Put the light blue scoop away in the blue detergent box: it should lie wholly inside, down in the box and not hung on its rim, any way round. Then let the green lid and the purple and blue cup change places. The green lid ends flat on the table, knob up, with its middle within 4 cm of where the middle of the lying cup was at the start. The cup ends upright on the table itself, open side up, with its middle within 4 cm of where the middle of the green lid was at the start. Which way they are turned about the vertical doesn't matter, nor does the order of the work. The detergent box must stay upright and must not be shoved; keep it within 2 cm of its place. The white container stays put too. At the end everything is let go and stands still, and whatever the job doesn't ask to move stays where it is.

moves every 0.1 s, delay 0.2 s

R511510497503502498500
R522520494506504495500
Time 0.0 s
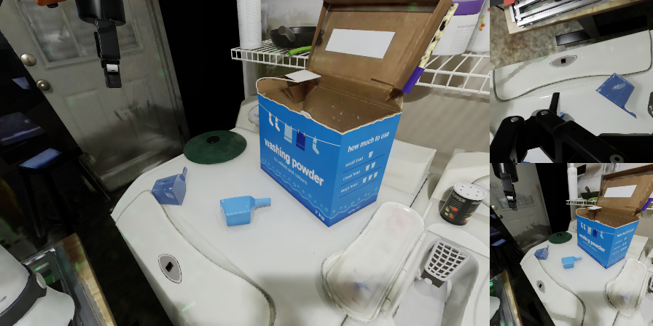C534 R436532364493595470447521582087e371467289

R532529491509506493500
R527523489507505494500
R527524487508506493500
R530525488509506492500
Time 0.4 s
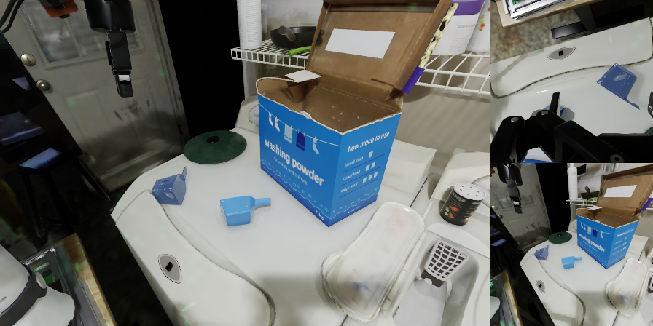C534 R441537364494597475451519585087e370467288

R534528487510506490500
R526522487507505492500
R527523487507505492487
R529524488508505491487
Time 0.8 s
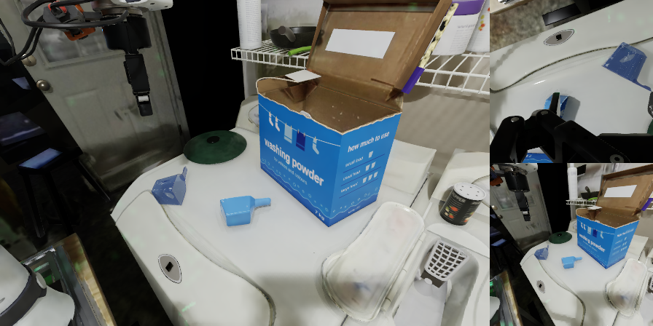C534 R450545362498599484457514589087e368468286

R535528487510506490489
R527521488507505493500
R527522487507505493500
R530523488508505492500
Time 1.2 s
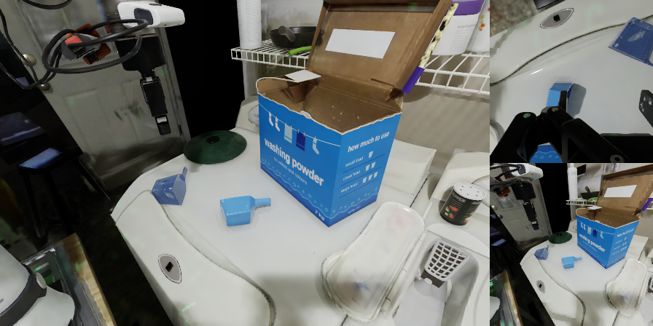C534 R458553360504600492463509592074e367468285

R535527487509506490500
R527522488507505492500
R527523488507505492500
R530524489508505492500
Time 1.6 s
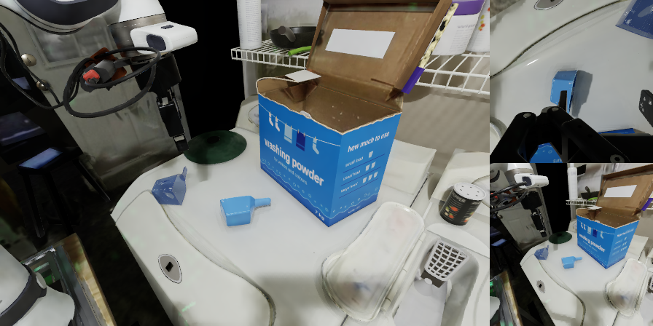C534 R465559358509600499468504595074e367468285

R534526488508505492500
R528523489506504494500
R526521490505503494500
R524518493505503494500
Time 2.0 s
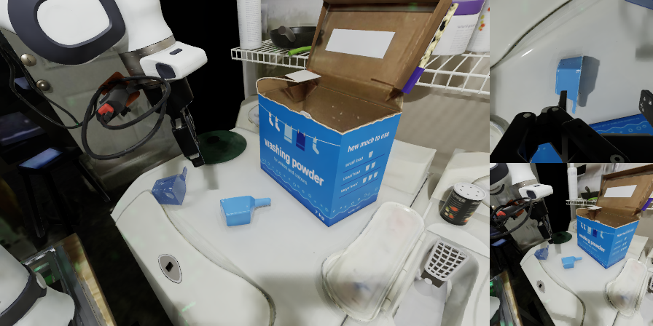C534 R473566355516598506474498597074e367468285

R523516493504502495500
R520514493503502495500
R518512493503501496500
R516510494502501496500
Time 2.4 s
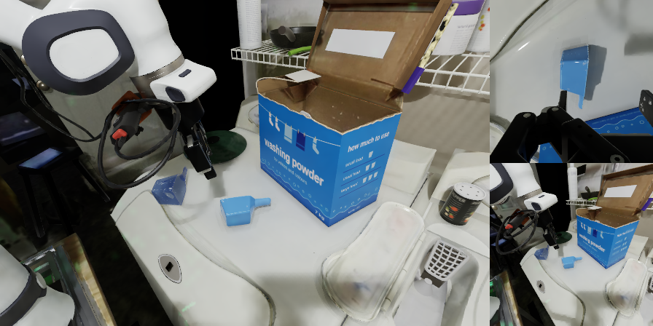C534 R479573353522597512479493597074e371467287

R514509494502500497500
R513508495502500497500
R513507495502500497500
R513507495502500497500
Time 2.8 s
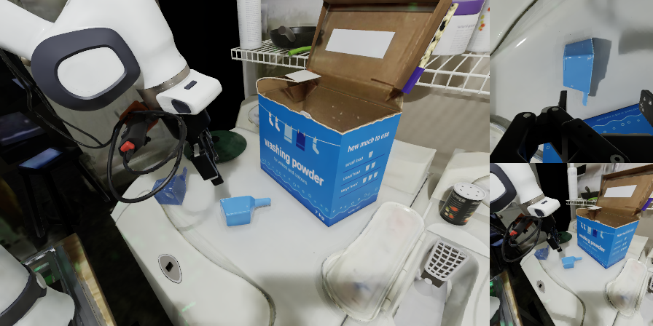C534 R483576352524596514480491598074e373466288

R511505495
R508504496
R506502497
R506501497
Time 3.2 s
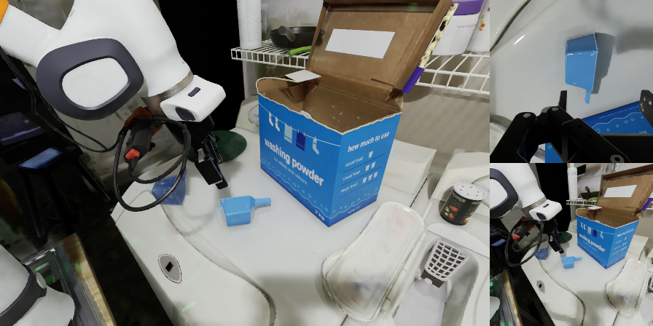C534 R485577352525596515481490598074e375466289

R505501497
R505501497
R504501497
R503501498
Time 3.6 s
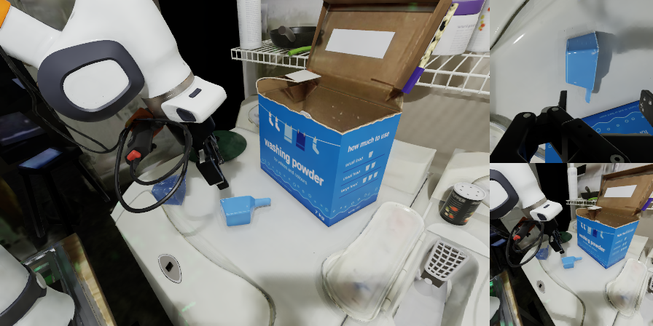C534 R485577352526595515481490598074e375466289

hold
hold
hold
hold
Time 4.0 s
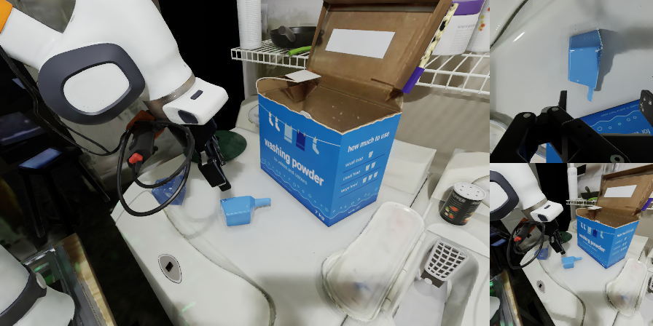C534 R486578351527595516480490597074e376466290

hold
R501514501
R502528501
R503541500500499500500
R504548500
R505548500
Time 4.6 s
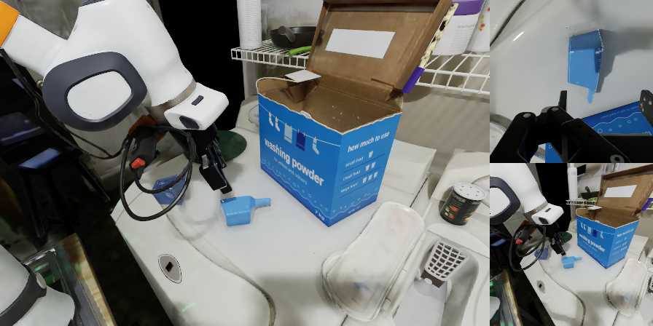C534 R486581351527595516480489597074e378465291

R505545501499499501500
R504539501
R503534502
R502528502
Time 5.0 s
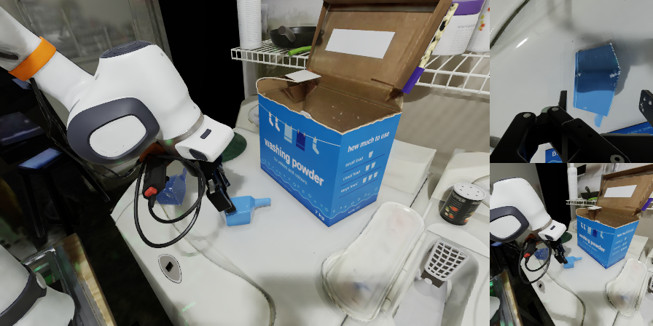C534 R487595350527595516479490597074e389464297

R501523502
R500518503
R500515503
R499509504
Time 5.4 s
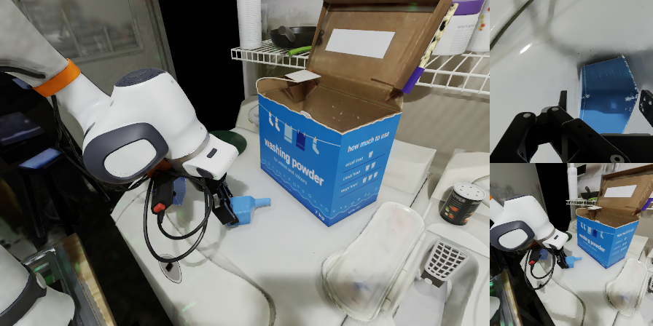C534 R488603350527595515479490597074e397465302

R499505504
R499502504501500500460
R499500504501500500460
R499499504501500500460
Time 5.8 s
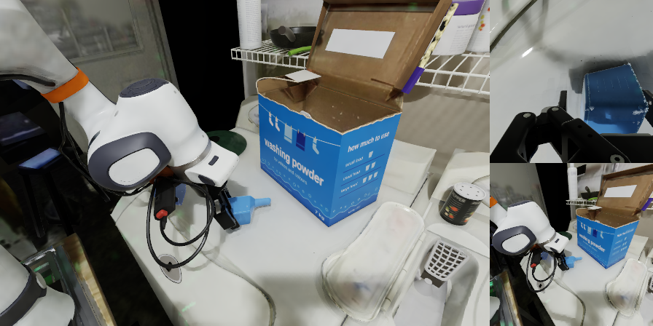C534 R488607350527595515478491597074e401466304

R499499504501500501460
R499499503501500501460
R499499502501500500460
R499500502500500500460
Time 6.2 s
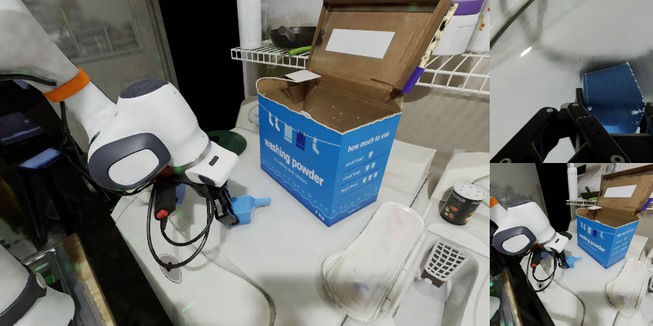C534 R488607350527595516478490597045e401466304

R499500501500500500460
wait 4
R500482500499500502490
R500464500498499503490
R500444499497499505490
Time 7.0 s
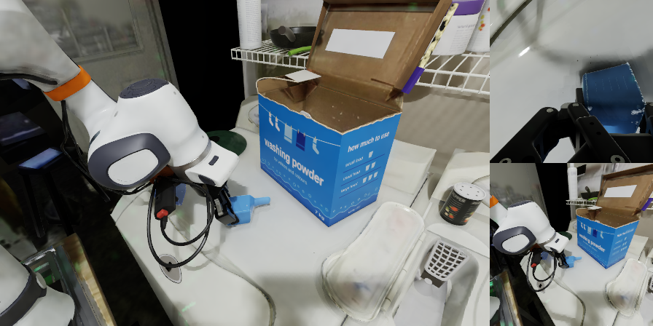C534 R488607351527595516478490597045e401466304

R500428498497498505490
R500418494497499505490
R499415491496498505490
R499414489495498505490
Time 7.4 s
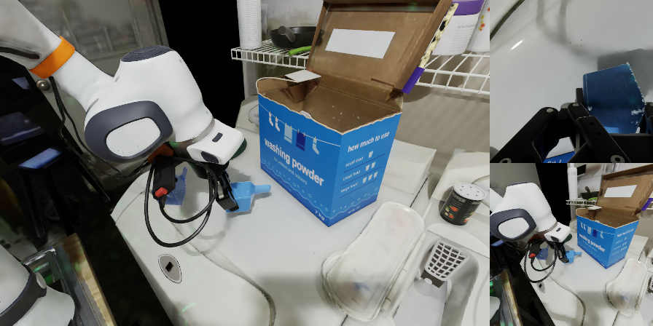C534 R488594352522596515478490597045e391465298

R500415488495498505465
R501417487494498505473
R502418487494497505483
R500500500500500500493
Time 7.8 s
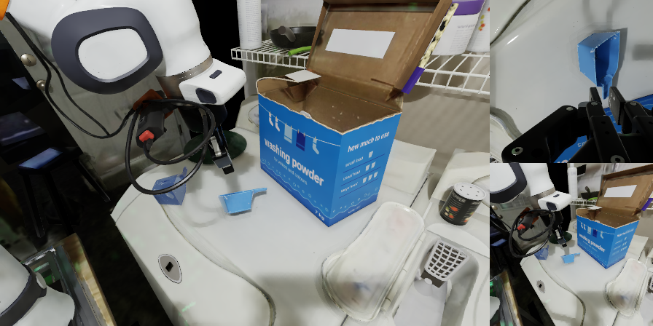C534 R488569351517598514477490597012e379465289

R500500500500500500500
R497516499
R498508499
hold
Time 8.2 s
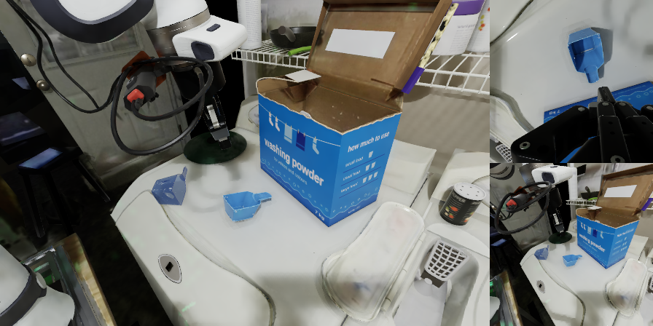C534 R489558351516598514476490597000e375466287

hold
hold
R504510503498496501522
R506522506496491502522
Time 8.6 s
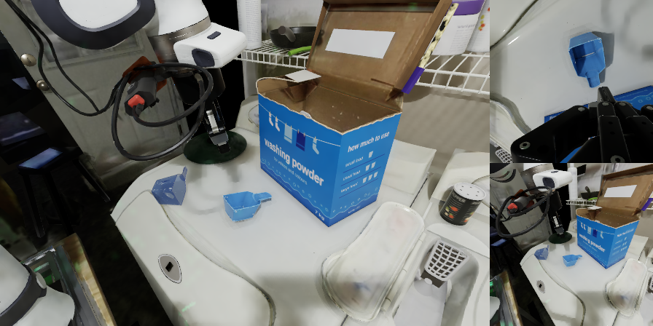C534 R488560351515598513476491597000e375466287

R509533508495488503540
R511540510494486504531
R512539510494486504540
R513534509494487504534
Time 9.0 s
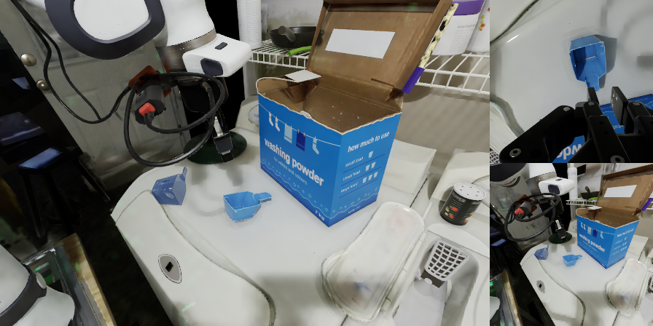C534 R488564351513598512470493595021e378465289

R513526508495489504525
R512515506496492502515
R512511505497493502527
R510509504498494501522
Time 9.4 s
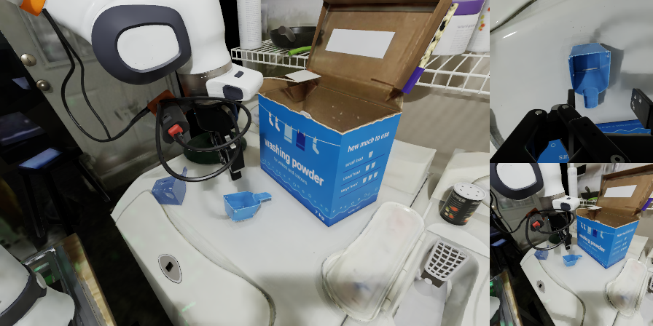C534 R490576354508599507458497591063e388464296

R509509503498494501522
R509509502498495501515
R509509502498495501506
R509509502498495501500
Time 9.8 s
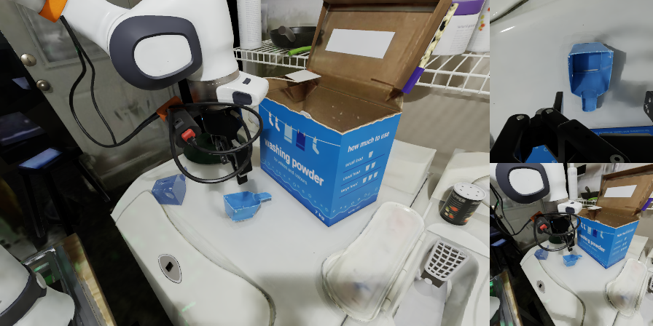C534 R491580355506600506453498588085e392464298

R509509502498495501500
R508506502498496501500
R507503501
R507500501
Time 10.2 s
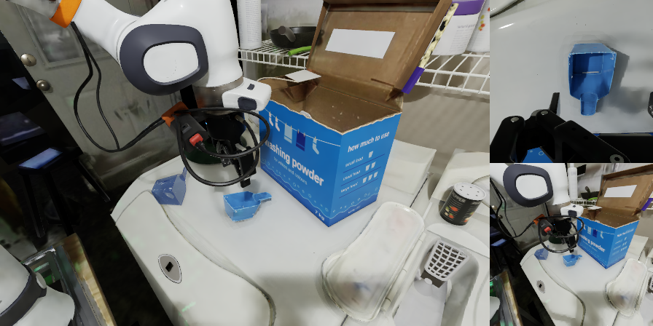C534 R492583356505600504450499586087e395465300

R506499500
R506498500
R506499499
R505499499
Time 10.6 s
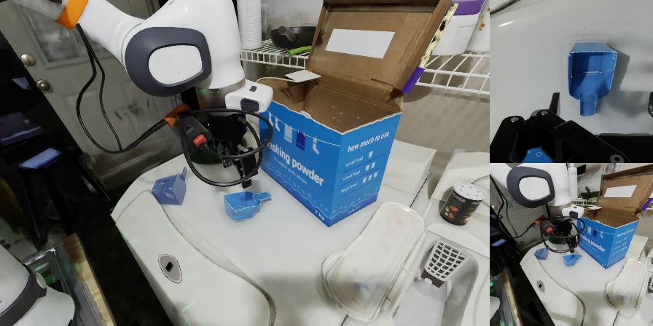C534 R492583356504600504449499586087e396465301

R503500499
hold
hold
R499499498
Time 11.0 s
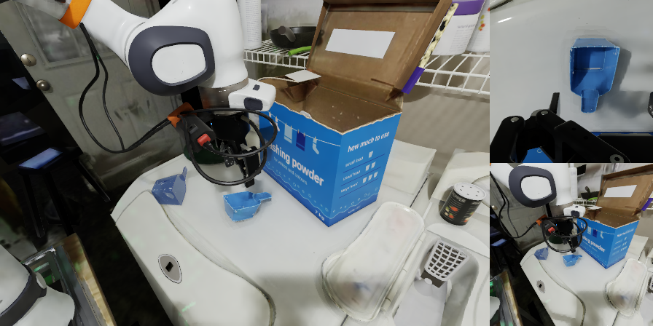C534 R494583356504600504448499585087e397465301

R499499498
R498499498
R498499498
R498499499
